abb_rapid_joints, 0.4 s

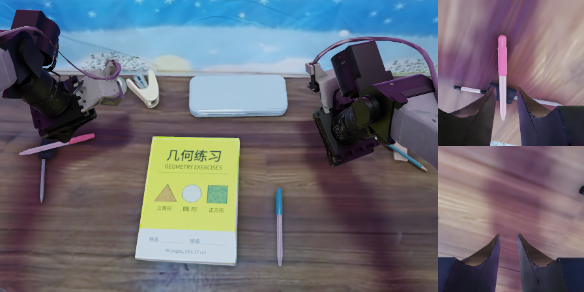R joints 18 102 72 -44 0 -5, 333 -201 66, 26 9 -96, 40 -92 2, 20. L joints 0 110 82 -57 10 65, 359 312 61, 8 -17 -98, -91 -42 -1, 24. Camera 38 -1 725, 42 2 -91, 6 -100 0
T_ROB_R: MoveAbsJ [18.3,102.4,72.4,-44.3,-0.5,-5.3], vmax, fine, tool0;
T_ROB_R: g_MoveTo 20.2;
T_ROB_L: MoveAbsJ [-0.3,109.6,81.7,-57.1,9.5,64.6], vmax, fine, tool0;
T_ROB_L: g_MoveTo 23.8;

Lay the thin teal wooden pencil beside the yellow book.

T_ROB_R: MoveAbsJ [9.6,113.6,89.2,-53.6,-6.3,-31.2], vmax, fine, tool0;
T_ROB_R: g_MoveTo 20.1;
T_ROB_L: MoveAbsJ [0.5,109.4,78.2,-53.0,8.6,67.1], vmax, fine, tool0;
T_ROB_L: g_MoveTo 24.0;
